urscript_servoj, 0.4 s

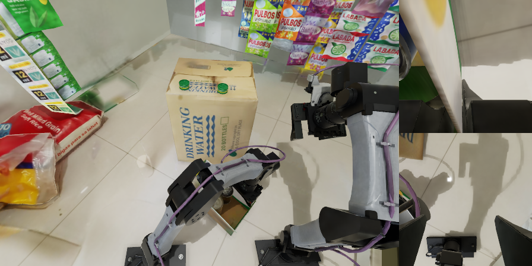R joints -12 84 111 -87 -5 -10, 271 -280 318, 50 -2 -87, -2 -100 1, 87. L joints -60 121 94 -68 0 -98, 161 -123 47, -5 7 -100, 61 -79 -8, 6. Camera -81 65 797, 63 -1 -78, -5 -100 -2
servoj([-0.2093, 1.4742, 1.9418, -1.5243, -0.0810, -0.1661]) # right
rq_move(0) # right
servoj([-1.0433, 2.1111, 1.6457, -1.1894, 0.0066, -1.7109]) # left
rq_move(239) # left

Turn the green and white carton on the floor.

servoj([-1.1640, 2.0094, 1.5138, -1.1613, -0.0149, -1.3048]) # left
rq_move(255) # left
